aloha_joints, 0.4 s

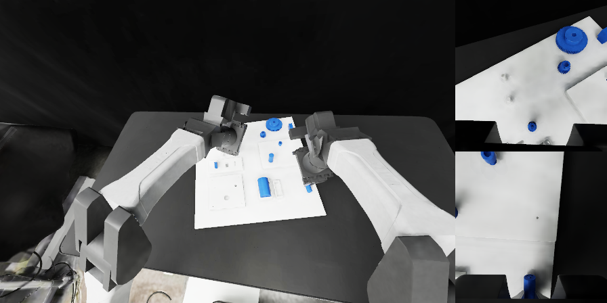R joints 8 129 105 -52 -2 -6, 450 -183 23, 26 7 -96, 26 -97 0, 11. L joints -20 136 119 -36 0 0, 541 53 55, 57 -21 -79, -34 -94 0, 24. Camera 188 -39 598, 53 17 -83, 13 -98 -12
[-0.348, 2.369, 2.082, -0.625, 0.004, 0.000, 0.33, 0.144, 2.246, 1.840, -0.902, -0.033, -0.113, 0.15]

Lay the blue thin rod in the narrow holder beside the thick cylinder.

[-0.348, 2.369, 2.082, -0.625, 0.004, 0.001, 0.33, 0.174, 2.219, 1.979, -1.069, -0.017, -0.080, 0.00]
